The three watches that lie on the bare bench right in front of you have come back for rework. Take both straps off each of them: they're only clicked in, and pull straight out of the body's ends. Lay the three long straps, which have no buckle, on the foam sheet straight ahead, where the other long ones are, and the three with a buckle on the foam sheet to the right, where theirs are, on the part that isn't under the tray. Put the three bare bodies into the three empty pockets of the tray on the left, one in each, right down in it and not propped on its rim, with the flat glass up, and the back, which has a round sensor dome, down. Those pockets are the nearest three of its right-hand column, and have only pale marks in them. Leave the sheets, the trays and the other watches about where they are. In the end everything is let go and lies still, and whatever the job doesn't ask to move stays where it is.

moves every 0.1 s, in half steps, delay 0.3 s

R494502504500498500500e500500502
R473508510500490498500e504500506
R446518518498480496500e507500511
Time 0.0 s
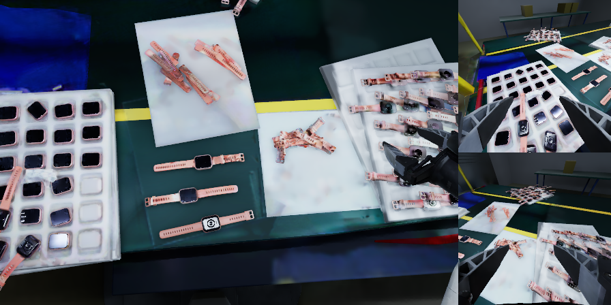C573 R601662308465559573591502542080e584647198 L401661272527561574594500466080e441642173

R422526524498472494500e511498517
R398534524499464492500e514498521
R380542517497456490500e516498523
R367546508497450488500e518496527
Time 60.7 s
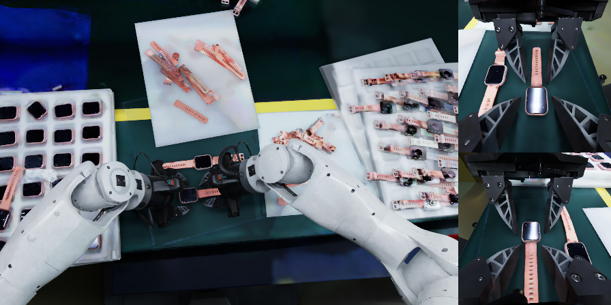C573 R500712287436577491486500599021e595638241 L491712287557582509515500401039e413640216

R500500500500500500483 L500500500500500500464
R500500500500500500483 L500500500500500500464
R508500501 L490500497
R518500501 L482500497
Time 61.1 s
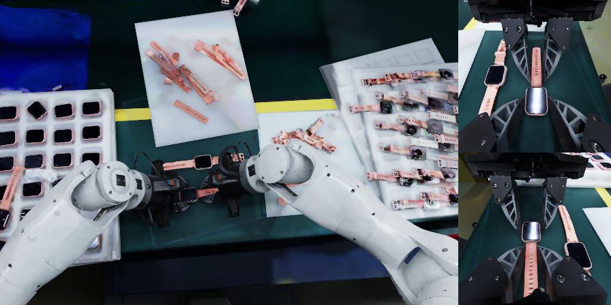C573 R500712287436577491486500599018e595638241 L491712287557582509515500401036e413640217

R518486503 L484486499
R516476505 L486474501
R496456524500506500490 L470450494
R487446545502512500490 L445436488
R482438557504512502490 L431432487502502502490
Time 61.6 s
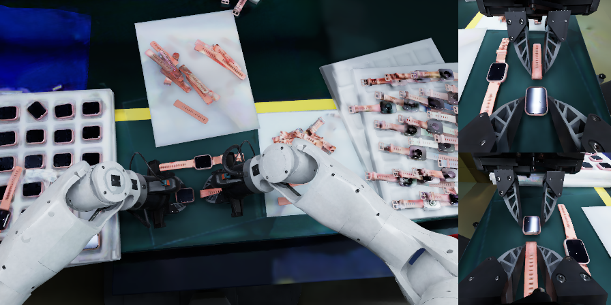C573 R502710287437577490486501599018e596637241 L489710286557582508515500401036e410637215

R476436554502510502490 L433430485
R483460535502506502490 L459458491
R489480515 L486488497
R496494502 L500500496
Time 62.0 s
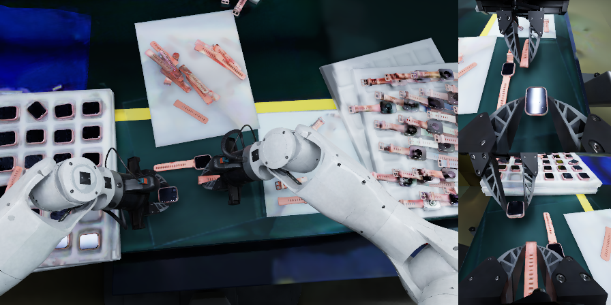C573 R500700296437577496494501600018e596636244 L477696284557582508514500401036e403631212

R498496502
R498496502
R498496502
R498496502
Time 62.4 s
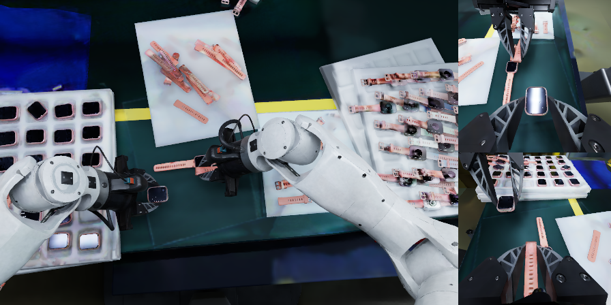C573 R499698298436577497495500600018e595636245 L475695284557582509514501401036e400627210

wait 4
L486504497e498498494
L444514492498500498490e492488475
L389526483e483472455
L348530472e478460444
L340522462498500502490e478454446
L359512459498502504490e481456458
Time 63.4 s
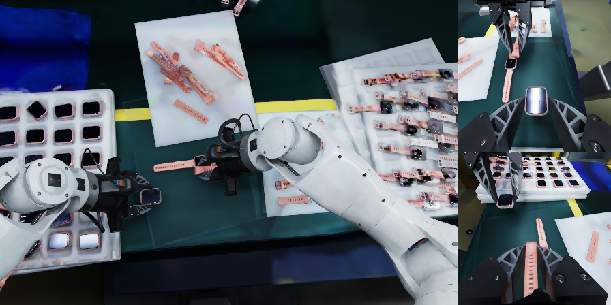C573 R499698298435576497495500600018e595636245 L468696282558581508513500401036e398625207

L404506473e488470475
L457504487e495488490
L488502497
L498502500
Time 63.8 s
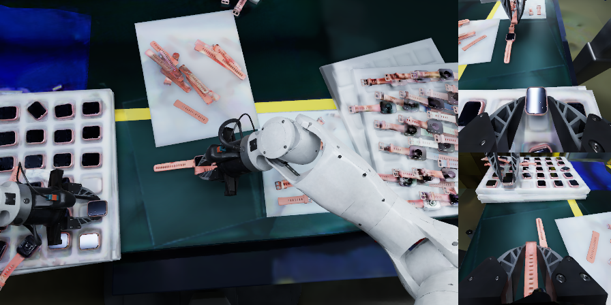C573 R499698298436576497495500600018e595636245 L440699275558581506511500401036e395617198

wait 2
R497502508500502500490e494502504
R488508529500508500490e481506513
R475518558500514500490e462512525
R462524579500518502490e443516536
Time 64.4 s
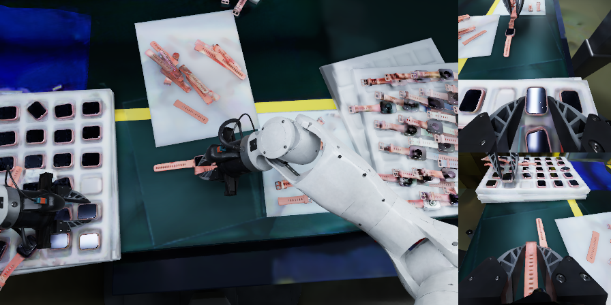C573 R499698298435576497495500600018e594636246 L437699274557582506511500401036e394616197

R449526592502520504490e429514543
R441524594502522502490e420510546
R437522589500522502490e412506547
R434518581498520502490e410500545
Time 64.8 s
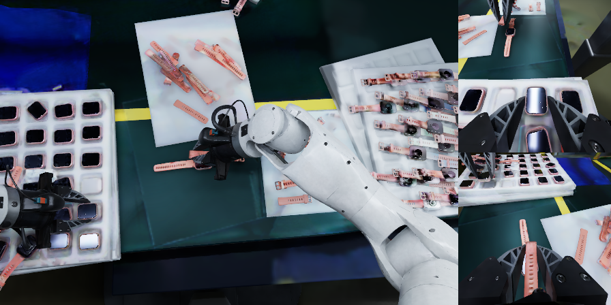C573 R494702311435576504506500600018e586638251 L436699274557582506511500401036e394616197

R437516569498516500490e415494540
R444512554500512498490e425490532
R457508537502510498490e444490524
R472504520e467492514
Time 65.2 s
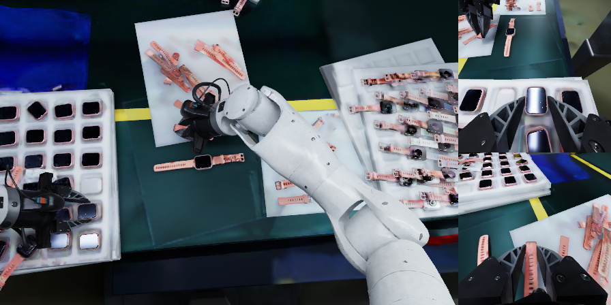C573 R483707329436576514522501598018e571639259 L436699274557582506512500401036e394616197

R487502507e483496507
R498502504
hold
R504502502
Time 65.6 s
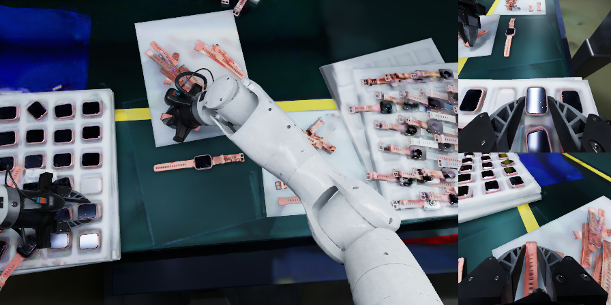C573 R476709335438576518527500596018e561638263 L436699274557582506512500401036e394616197

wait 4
R502504500 L500502500
R502504500 L500504500
L500506500
R500504500 L500508500
R500504500 L500508500
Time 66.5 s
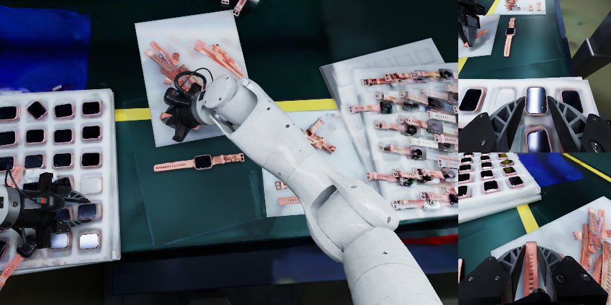C573 R476709335438576518527500596018e561638263 L436699274557582506512500401036e394616197

L500506500
R496504498 L500506500
R498506498 L500506500
R500506498 L502506500
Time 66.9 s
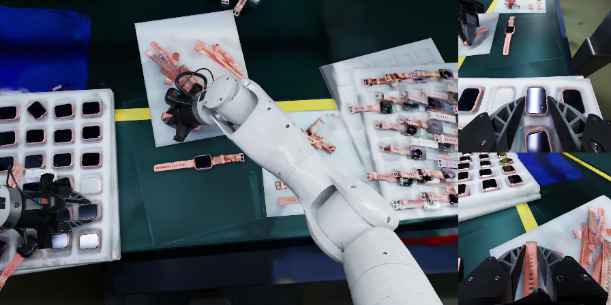C573 R476709336438576518527500596018e560638263 L436701274557582506512500401036e395617197

R500506498 L502506502
R500508498 L500506500
R498508498 L500506500
R500508498 L500506500
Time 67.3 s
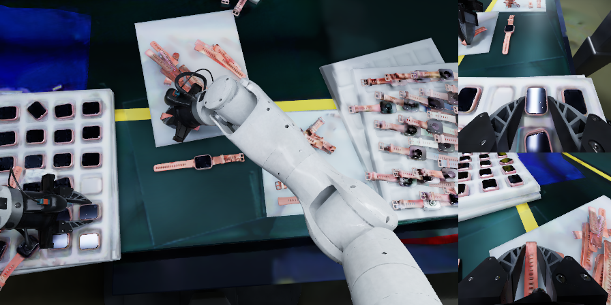C573 R476710336438576518527500596018e560638263 L437702274557582506512500401036e395618197

R500508498 L500506500
R500506498 L500506500
R498504498
R498504498
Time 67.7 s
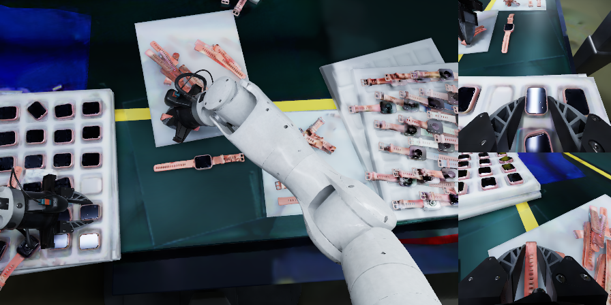C573 R476711336438576518527500596018e560638263 L436703274557582506512500401036e395618198

hold
hold
hold
R500500500498500500514 L500498500500502500514
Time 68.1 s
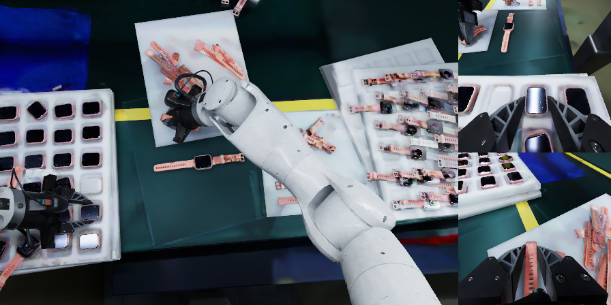C573 R476711336438576518527500596018e559638263 L436704274557582506512500401036e395619198

R500498500498500500514 L500498500500502500508
R500482500500500500512 L500484500500500500506
R500468500 L498472500
R510462495500496500500 L517456511
R519460487500494498500 L539448521
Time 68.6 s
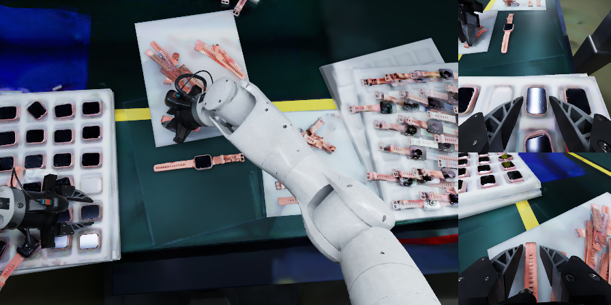C573 R476711335438577517527500596030e560638263 L437703275557582506511500401044e395619198

R523458486500494498500 L548442530502500498500
R523460484500492498500 L548442530
R519478491 L529466516
R512492501 L512486507
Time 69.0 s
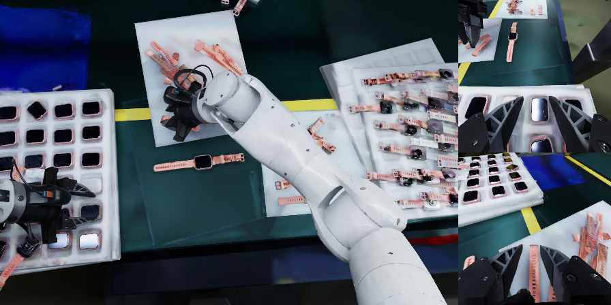C573 R477703333438577516524500597031e564637263 L441695277557582506512499401044e394617199

R506498502
hold
hold
hold
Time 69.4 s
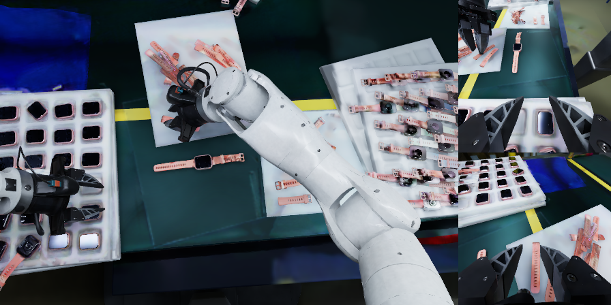C573 R479699331438577514521500598031e569637263 L446689280558581507512500401044e394617200

R526508478500488498500e527500492
R581528416502458494500e578496474
R639550360501436486500e620488455
R642552373497448482500e606484456
R581528440497480490500e552490476
R523508486
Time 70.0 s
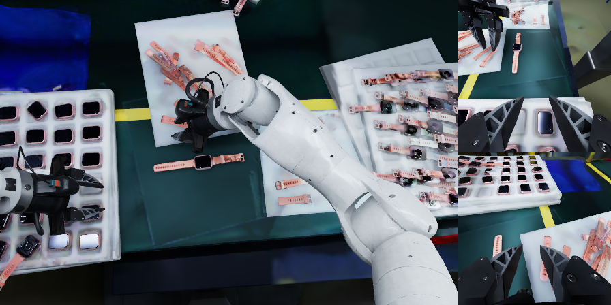C573 R491703315439579497493498600031e577636260 L446689280558581507512500401044e394617200

hold
hold
hold
L504506504500498498500e504508500
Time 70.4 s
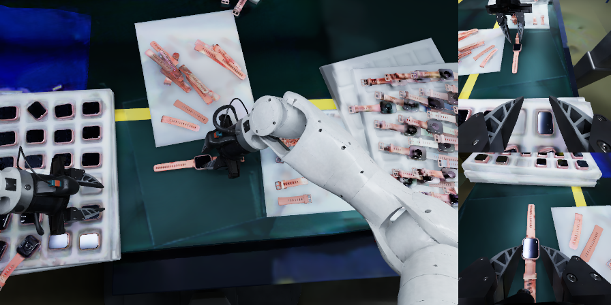C573 R501707308443582490484500599031e587634256 L446689280558581507512500401044e394618201

L517524519500492494500e515530507
L539546539499486492500e532558523
L572558558499486490500e549576542
L605558574499490490500e561582563
L630552580501496490500e570578582
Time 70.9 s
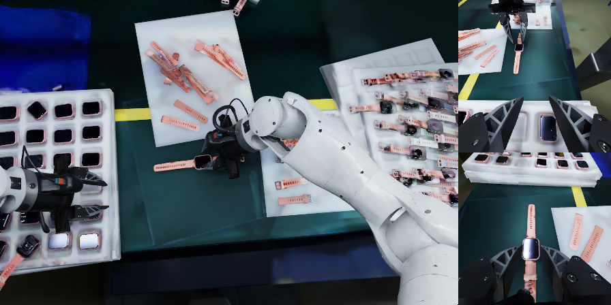C573 R501707308443582491484500599031e587634256 L448692283559580509516499401044e397621202

L642536581502502494500e573562592
L637522571504508498500e569546592
L614508559506510500500e558528579
L571502536504506502500e536514551
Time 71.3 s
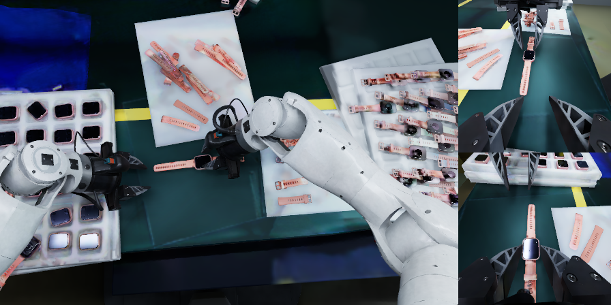C573 R501707308443582491484500599031e587634256 L470704297563577512522497402044e408636214

L529500516e514504523
L506502504
hold
hold
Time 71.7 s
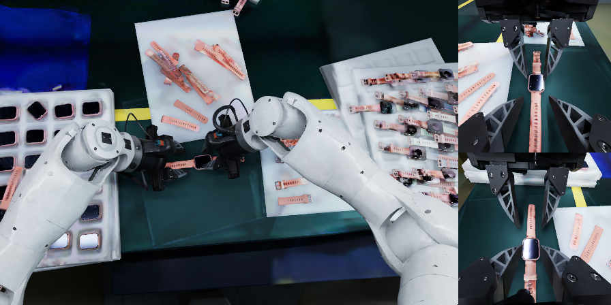C573 R501707308443582491484500599031e587634256 L489706306563577511517500401044e418642228

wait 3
R500502500500500500522 L502504500500502500491
R500504500500500500522 L502506500500502500491
R500508500500502498512 L502506500500502500495
R500510498 L502506500
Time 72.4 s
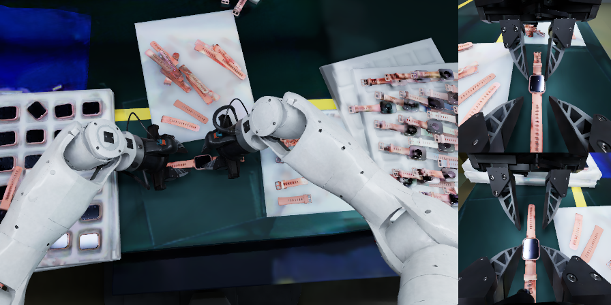C573 R501706308443582491484500599041e587634256 L489707307563577511516500401040e419642228

R498508496 L502506500
R496508496 L502506500
R496510498500502500500 L502506500
R496508498 L502506500
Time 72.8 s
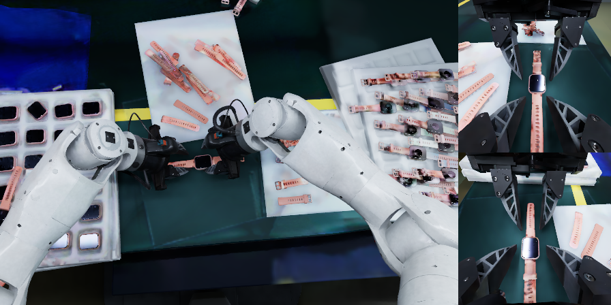C573 R501707308443582491485500599052e587635256 L490708307563577510516500401035e419642229

R498508498 L502506500
R498508500 L502506500
R496508498 L502506500
R496508498 L502506500
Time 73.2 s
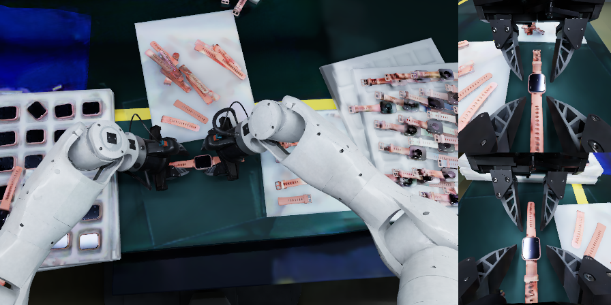C573 R501709307443582492486500599052e587635255 L490709307563577510516500401035e420642229

R496508498 L502506500
R498508498 L502506500
R496508498 L502506500
R498508498 L502506500
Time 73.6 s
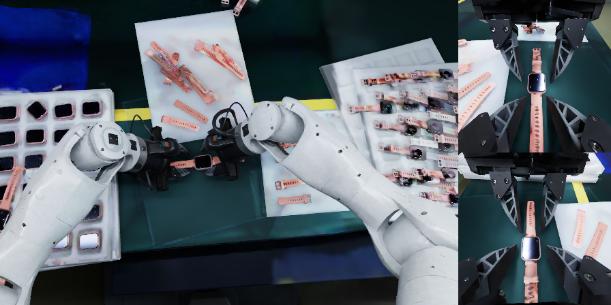C573 R501710307443582492486500599052e587635255 L491710307563577510516500401035e420643229

R496508498 L502506500
R498510500 L502506500
R496510498 L500506500
R496508498 L500504502
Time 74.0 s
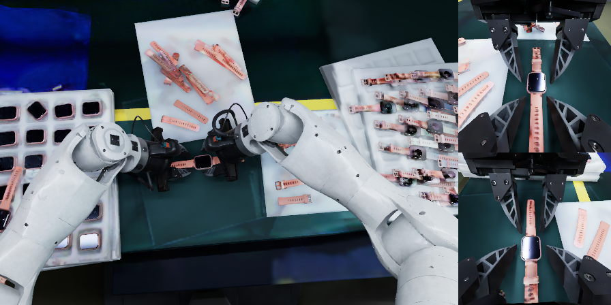C573 R501711307443582492486500599052e586636255 L491711307563577510516500401035e421643229

R496504498
hold
hold
hold
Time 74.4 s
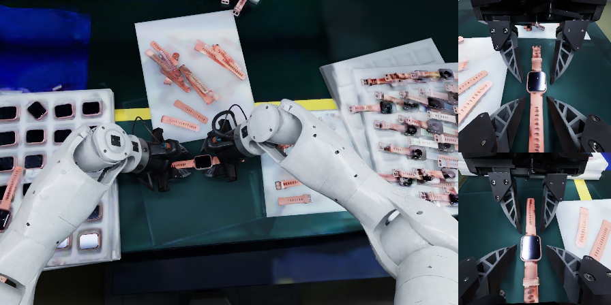C573 R501712307443582492486500599052e586636255 L491712307563577510516500401035e421643229

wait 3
R500500500500500500460 L500500500500500500464
R500500500500500500460 L500500500500500500464
R500500500500500500461 L500500498500500500479
R500500500500500500464 L500500500500500500482
R500500500500500500464 L500500500500500500482
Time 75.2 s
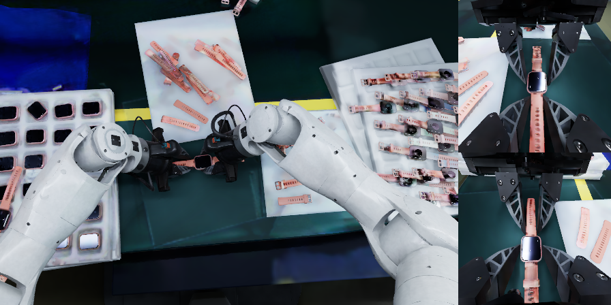C573 R501712307443582492486500599038e586636255 L491712307563577510516500401019e421643229

R500500500500500500464 L500500500500500500482
L496500498
L494500498
L492500497
L490500499
L488502499
L486502499
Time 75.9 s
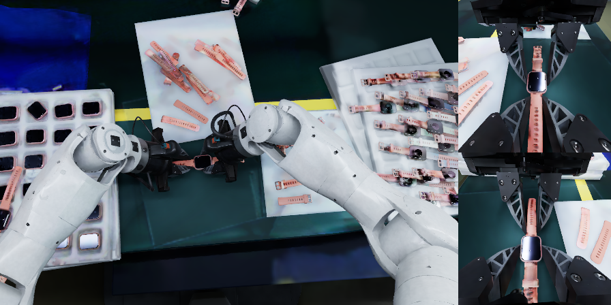C573 R500712307443582492485500599036e585636255 L491712307563577510515500401017e421643229

L486502499
R504502500 L484502499
R504502502 L484502499
R504502502 L484502499
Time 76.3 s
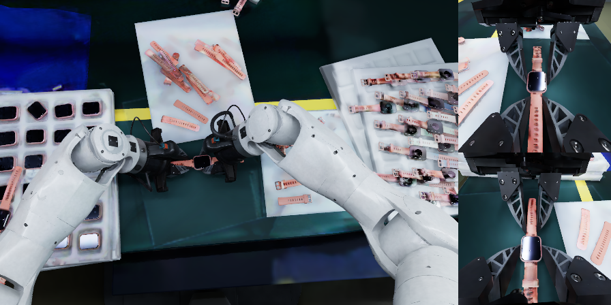C573 R500712307443582492485500599036e585636255 L490712307564576510515500401017e420643229

L488502497
L490500497
L492500497
L496500498
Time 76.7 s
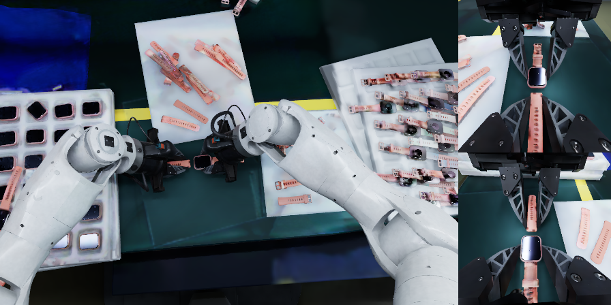C573 R500713307443582492485500599036e585636255 L488712306563577510515500401017e420642228

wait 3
R502498500500500500514 L498498500
R502498500500500500512
R500484500500500500510 L500484500
R496468498 L500470500
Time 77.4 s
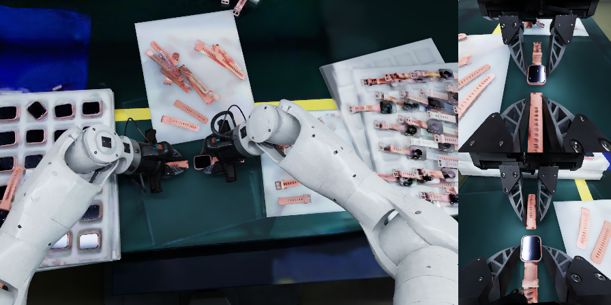C573 R501713307443582492486500599037e586636255 L487712306563577510516500401017e419642228

R508462503500498506500 L509462517500496500490
R522464506499498512500 L516462529500492500490
R530468506499500512500 L525456536502490498490
R530470502499500512500 L527456536502490498490
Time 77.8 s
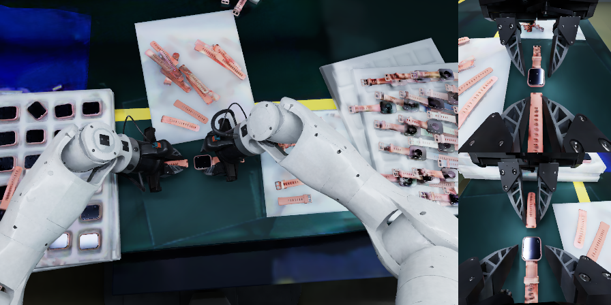C573 R501709307443582491486500599047e587635255 L487709306563577510516500401017e418642228

R518484499500500506500 L518472523502494498490
R508496499 L507488511
R496500494
R496500496
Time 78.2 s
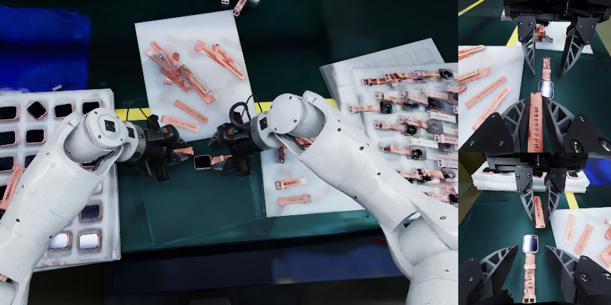C573 R507702309437577491486500599047e592633253 L491701313563577515523500403017e420642231

R498500496
R498500496
R498500496
hold
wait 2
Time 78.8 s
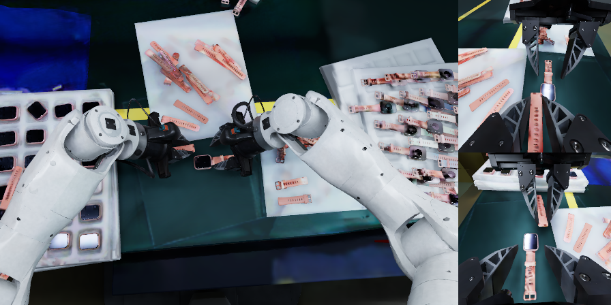C573 R506702308437577491486500599047e594633252 L491701313563577515523500403017e420642231

R521502482e517500481
R567504443498500502500e559492440
R603506410e587478408
R595508413e575472417
R550508450e537482457
R515506483
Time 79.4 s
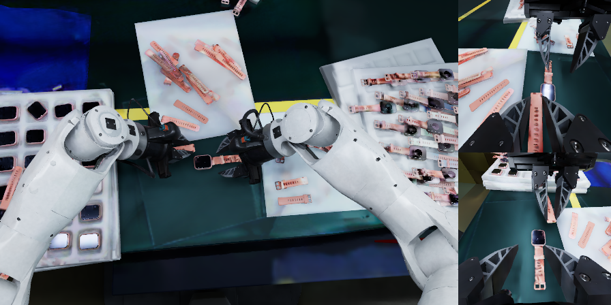C573 R513701302435576491485499599047e598632247 L491701313563576515523500403017e420642231

hold
hold
hold
hold
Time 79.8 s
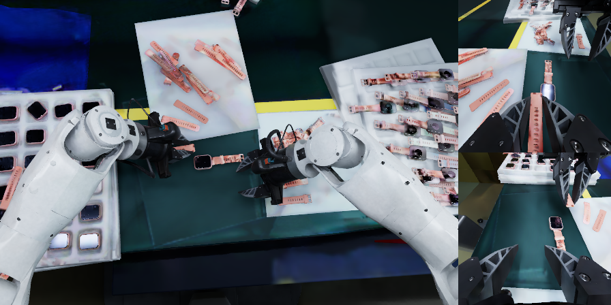C573 R522703293436576490485501599047e607629238 L491701313563576515523500403017e420642231

L509502511500496498490e508502507
L537508543500486494490e530508526
L568518579499474492490e560512551
L595522602499468492490e585510571
L606522606498466496490e598500580
L605520596498468504490e602488580
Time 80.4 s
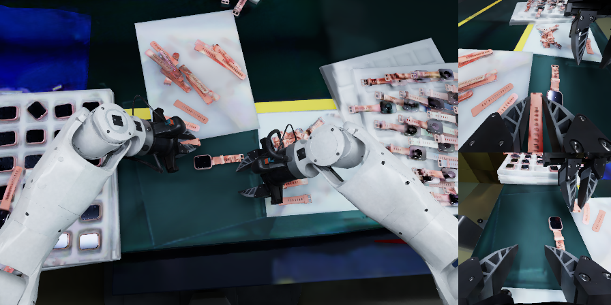C573 R522702293436576490485501599047e607629238 L496702319563575520531500405017e425643235

L592514577497474508490e597478572
L572508556499482510490e580476554
L542506533499490508490e550482534
L515502513e521490516
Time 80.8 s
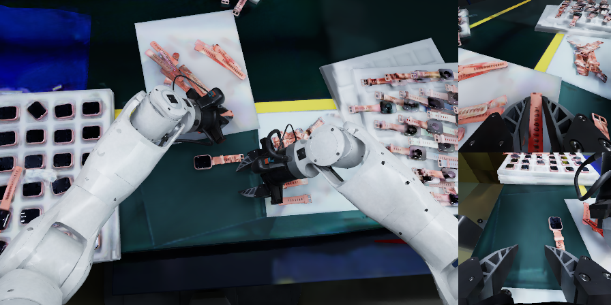C573 R522702293436576490485501599047e607629238 L517706340558574535553498416017e443643248

L498502504
L496502500
hold
hold
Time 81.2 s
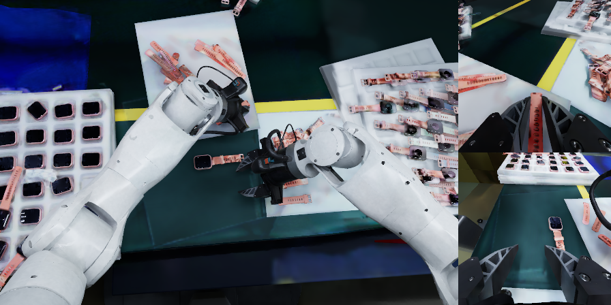C573 R522702293436576490485501599047e607629238 L525707345553576538559500419017e453640255

L496502502
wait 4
R500500500502500498489 L498502500
R500500500502500498489 L500506500
R500500498500498500493 L500508500
L502508498
L506506498
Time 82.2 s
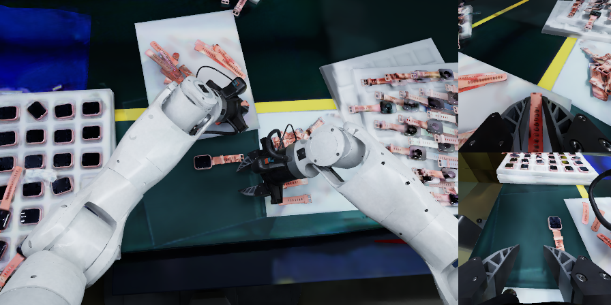C573 R522702293436577491486500599037e607629238 L524707346552576538559500419017e453640255

L504506498
L504504498
L504504500
L506506498
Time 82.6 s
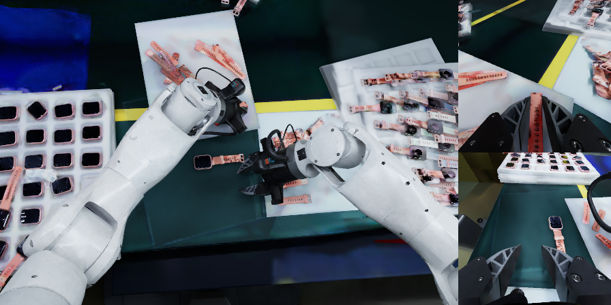C573 R523703293436577490485500599036e607629238 L524709346552576538559500419017e453640255

L504506498
L504506498
L504508498
L506508498
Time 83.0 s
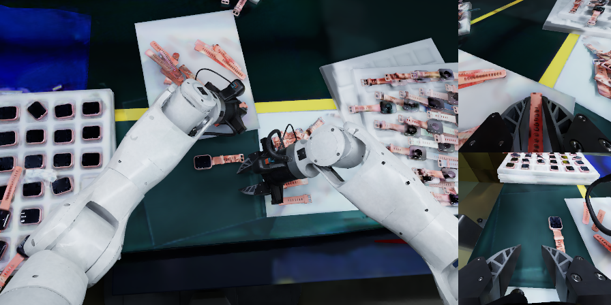C573 R523703293436577490485500599036e607629238 L524710346552576538559500419017e453640255

L506504498
L504500500
L504500500
L504500498
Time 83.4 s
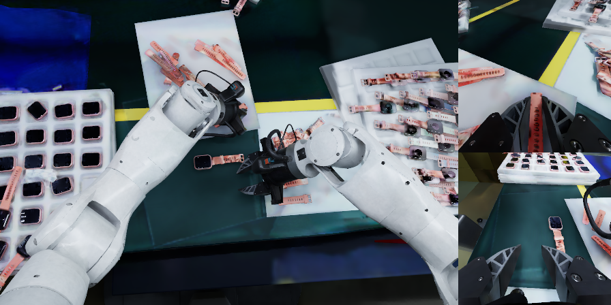C573 R523702293436577490485500599036e607629238 L524711346552576538559500419017e454640255

L506498498
L506498498
L504500498
hold
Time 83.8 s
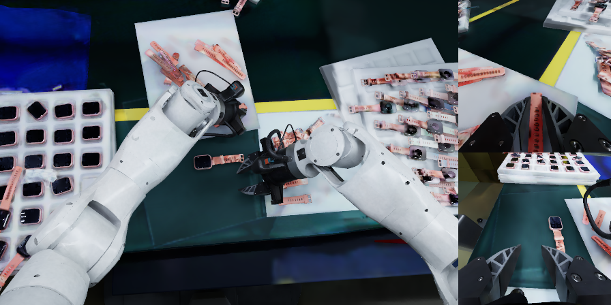C573 R522702293436577490485500599036e607629238 L524712346552576538559500419017e454640255

L502498500500500500515
L502498500500500500515
L500484500500500500511
L500470500
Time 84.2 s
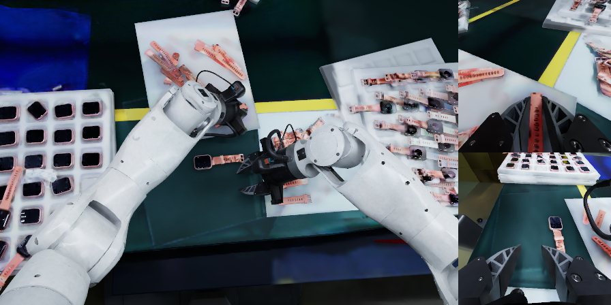C573 R522702293436577490485500599036e607629238 L524711346552576538559500419018e454640255

L487458485500506502500
L474454468500512502500
L480474478500508502500
L493494491
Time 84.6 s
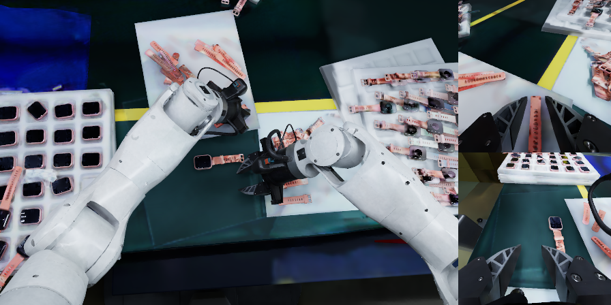C573 R522702293436577490485500599036e607629238 L524706344552577537558500418031e452640255

hold
hold
hold
hold
